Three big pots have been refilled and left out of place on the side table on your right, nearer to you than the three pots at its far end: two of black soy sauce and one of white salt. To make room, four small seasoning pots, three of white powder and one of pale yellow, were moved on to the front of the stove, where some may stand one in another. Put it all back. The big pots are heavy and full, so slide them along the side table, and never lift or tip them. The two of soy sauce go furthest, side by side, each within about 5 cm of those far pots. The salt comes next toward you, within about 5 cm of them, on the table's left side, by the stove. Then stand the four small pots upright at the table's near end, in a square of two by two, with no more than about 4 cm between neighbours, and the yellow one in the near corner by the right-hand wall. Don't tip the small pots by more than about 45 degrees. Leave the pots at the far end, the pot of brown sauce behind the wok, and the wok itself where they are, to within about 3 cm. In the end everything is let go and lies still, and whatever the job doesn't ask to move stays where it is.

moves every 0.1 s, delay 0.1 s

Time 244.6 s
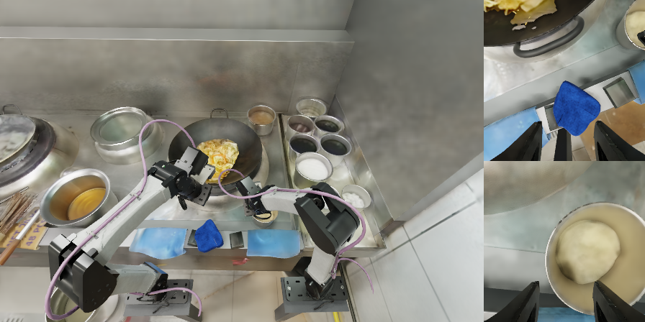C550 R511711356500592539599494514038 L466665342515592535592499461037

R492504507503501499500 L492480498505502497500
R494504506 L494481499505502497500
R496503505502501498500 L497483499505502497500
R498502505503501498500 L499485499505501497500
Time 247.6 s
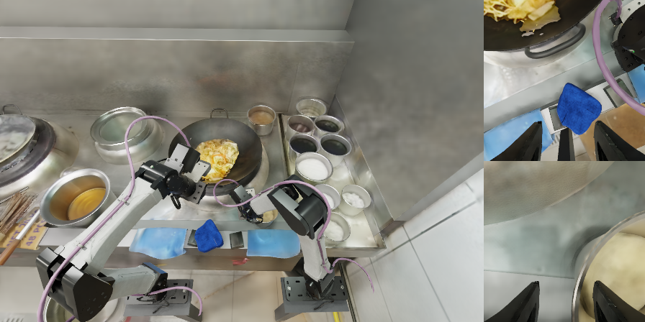C550 R506728360501591543599493513038 L464660342518590539591499459037

R506506497
R506505496
R506505496
R507505496
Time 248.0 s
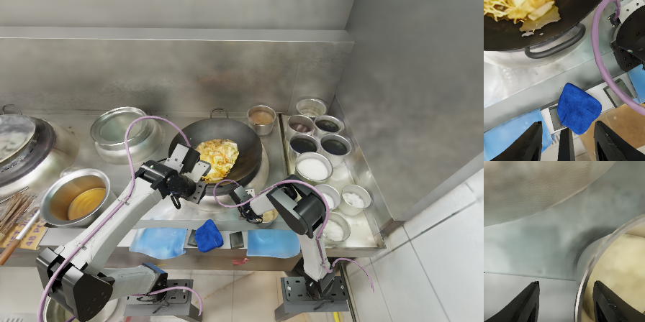C550 R505729361501590543599493513038 L464660342518590539591499459037

R506504496
R505503498
R503502499
hold
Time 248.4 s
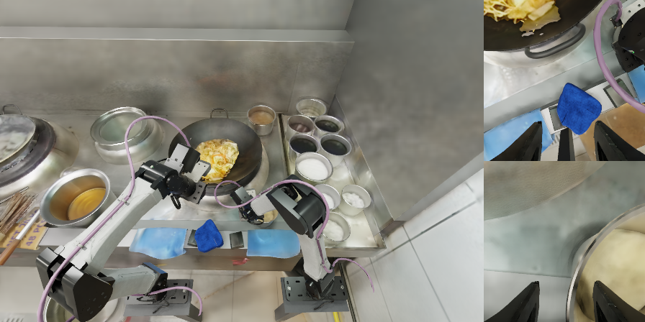C550 R507730360502591542599492513038 L464660342518590539591499459037

hold
hold
hold
R499500500499500501462
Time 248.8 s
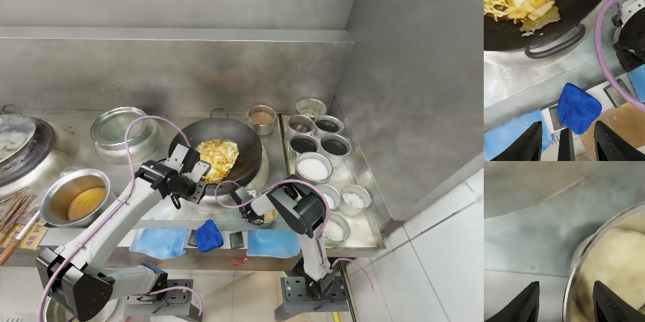C550 R507730360502591542599492513038 L464660342518590539591499459037

R499500500499500501462
R499500500499500501483
R498500499499500501495
R498500499499500501495
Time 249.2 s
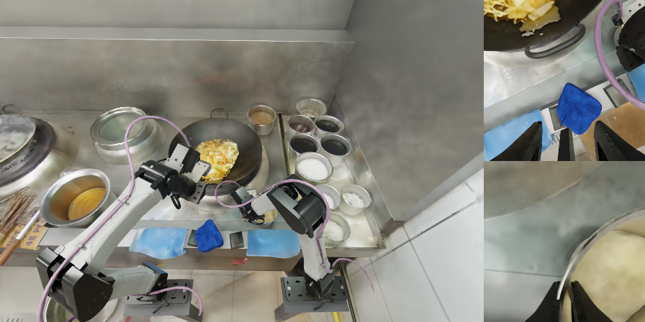C550 R508730360502591542599492514007 L464660342518590539591499459037

R498500499499500501495
R496489502500500502495
R495478504501500502495
R495462504
R494446505502500503495
R493449508504500503495
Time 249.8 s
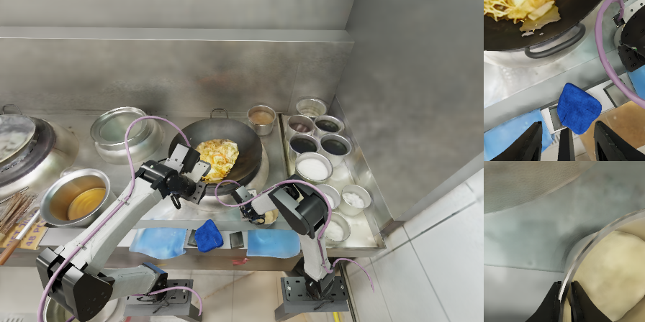C550 R508728358502592538599491514006 L464660342518590539591499459037

R492456513507501503495
R493468515507501502495
R495475513506501501495
R495476513507501501495
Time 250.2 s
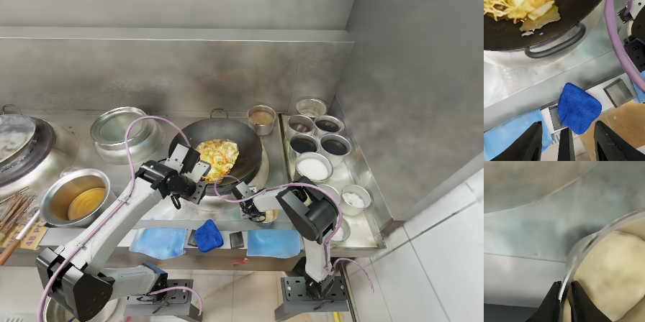C550 R508723357501593537599493515006 L464660342518590539591499459037

R493474516508501502495
R493475516508501502495
R494479514508501502495
R498488509505501500495
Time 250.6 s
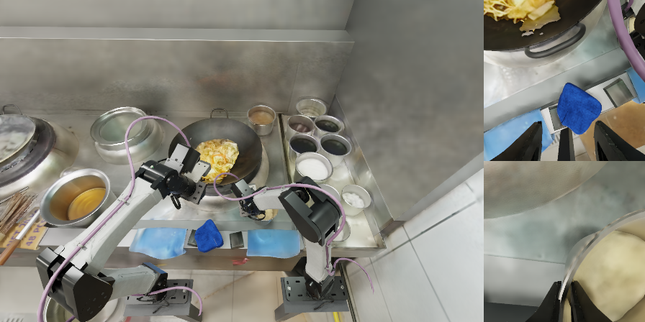C550 R506718359499592539599494514006 L464660342518590539591499459037

R502498503
R503502501
R501503500
R501503500
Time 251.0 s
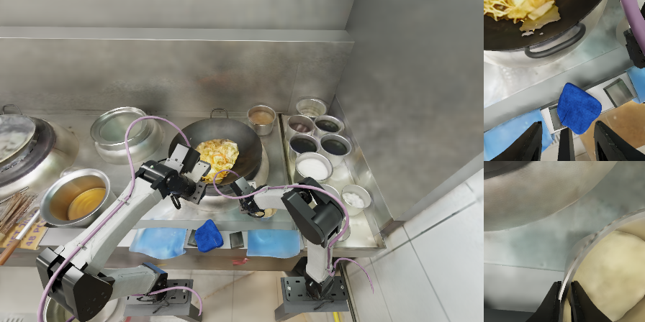C550 R506716361500591543599494513006 L464660342518590539591499459037

R500503499
R500503499
R500503499
R500503500
R501503499
R500503499
R500503499
R510481500
R520460501
R529439500500501500495
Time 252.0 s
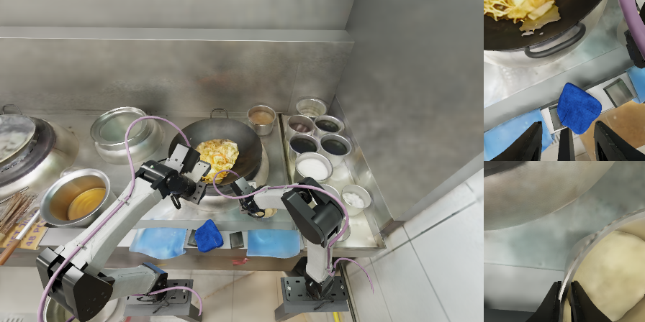C550 R507715361501591542599493513006 L464660342518590539591499459037

R534424501502502502495
R536424498501503502495
R539433492498503501495
R548448484495507500495
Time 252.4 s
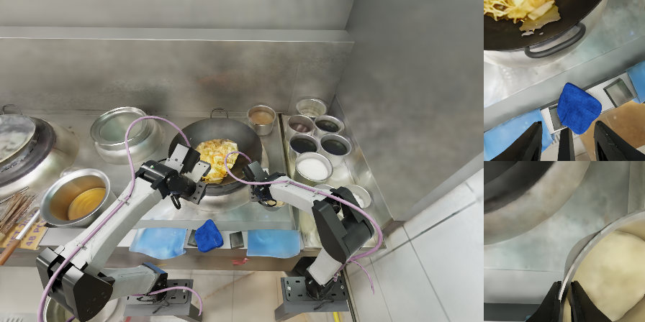C550 R518693365503589546600494506006 L464660342518590539591499459037

R554457478493510500495
R551466476494511501495
R544470479495511501495
R537472482496510502495
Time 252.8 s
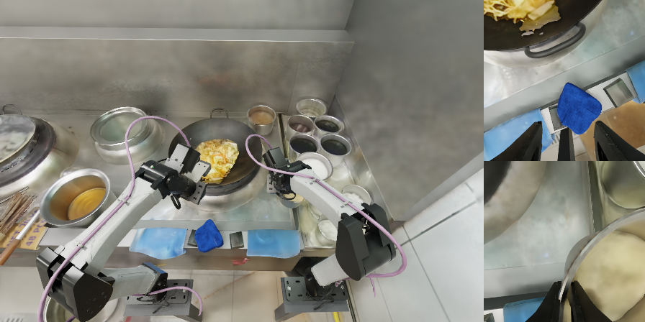C550 R536680363511590542599492492006 L464660342518590539591499459037

R523479487498506503495
R524479488499507503495
R527478487499508503495
R534474487500511504495
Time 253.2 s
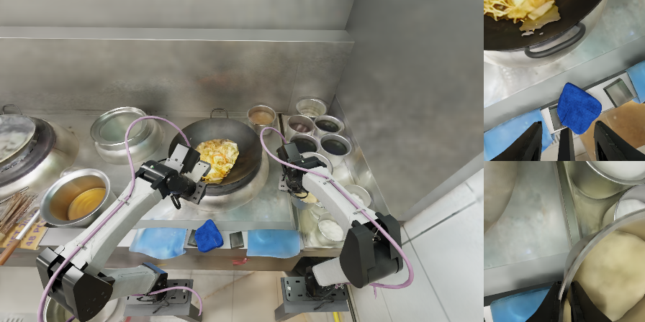C550 R547675361516591538598491481006 L464660342518590539591499459037

R526477490501508503495
R526480488500508503495
R528484487499508503495
R535484487500510503495
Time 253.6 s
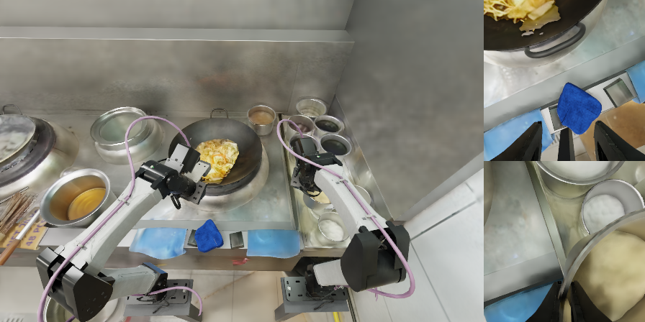C550 R558670359520591535595491469006 L464660342518590539591499459037

R527485489500507502495
R525486488501506503495
R527487489501507503495
R535487488501510503495
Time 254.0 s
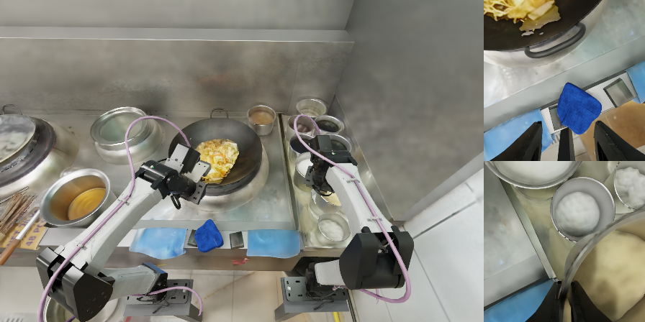C550 R570668358524592531590491457006 L464660342518590539591499459037

R527488490501507502495
R524485491501506502495
R526484491501506502495
R533481491501508503495
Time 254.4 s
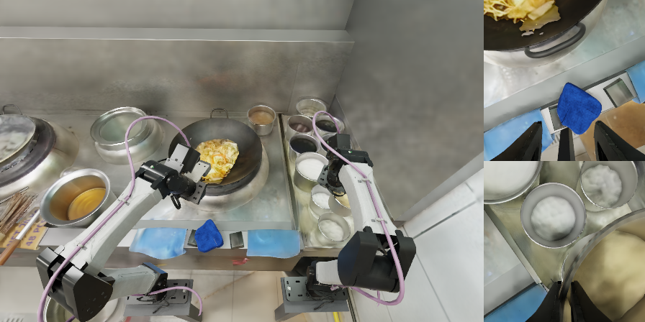C550 R582665355528592527584491446006 L464660342518590539591499459037

R525486493501506502495
R523491493499505503495
R524493492499505503495
R521494495499504503495
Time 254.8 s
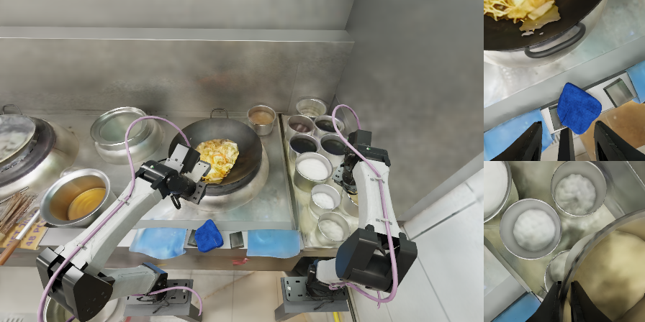C550 R593661353531592524577491437006 L464660342518590539591499459037

R521507495500502502495
R516522497501499502495
R517535498501499503495
R512530500502498503495
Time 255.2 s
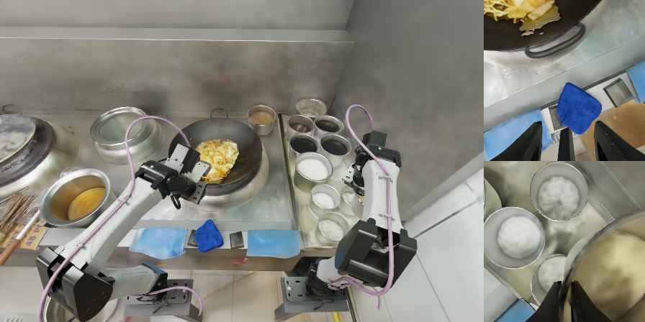C550 R602663351532593520572490432006 L464660342518590539591499459037

R510529504503497502495
R510531508505496501495
R512540508505496501495
R510532506504497501495
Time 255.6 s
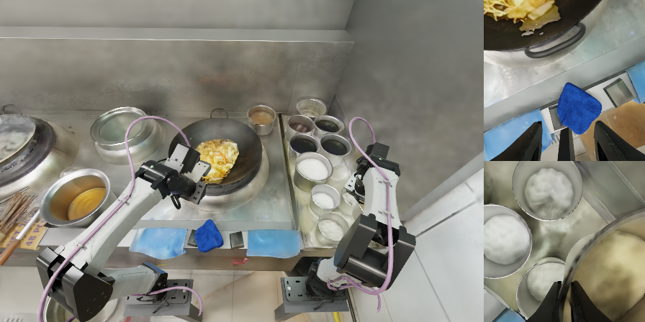C550 R606674349532593519572489431006 L464660342518590539591499459037

R510532508505496501495
R510533510506496501495
R512541509506496501495
R508533507504496501495
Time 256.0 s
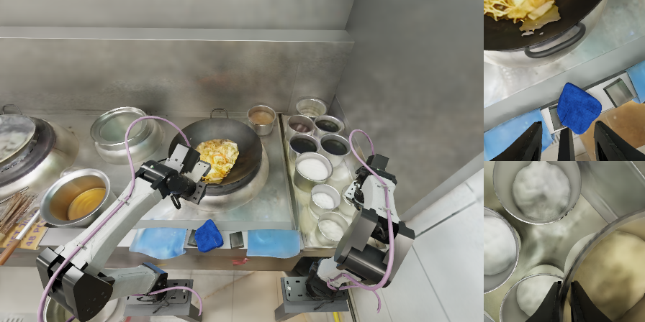C550 R610685348531593518572490431006 L464660342518590539591499459037

R508533508505496501495
R509532510506496500495
R511537509506497500495
R508533507505497501495
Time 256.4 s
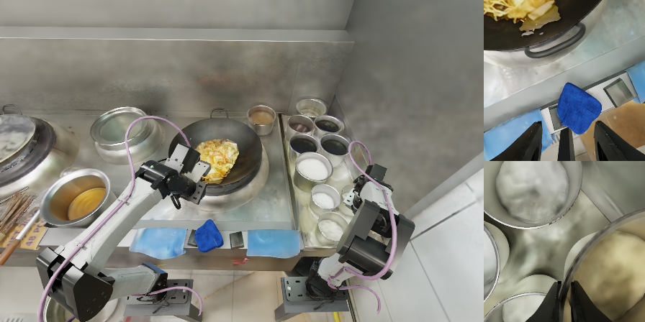C550 R613696348531593518572489431006 L464660342518590539591499459037

R504528508505497501495
R503522510506496500495
R502521510506496500495
R500519508506497500495
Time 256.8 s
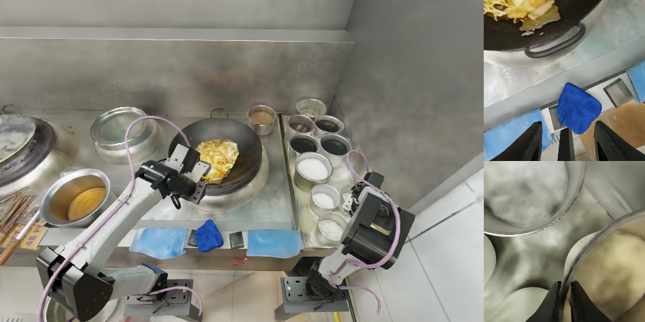C550 R615705348531593518572489432006 L464660342518590539591499459037

R499517506505497501495
R498514506505497501495
R498512506505498501495
R497512505504498501495
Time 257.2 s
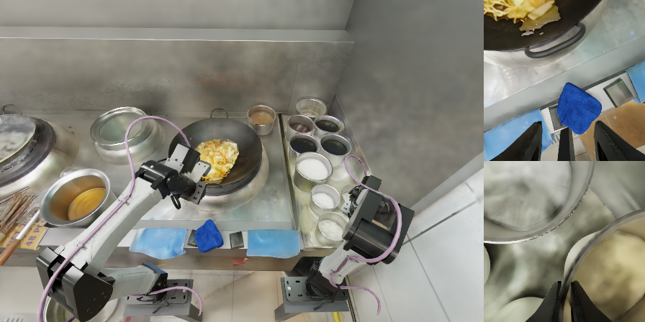C550 R616710348531593519572490432006 L464660342518590539591499459037

R497513504504498502495
R496513504503498502495
R496512503503498502495
R496509503504498502495
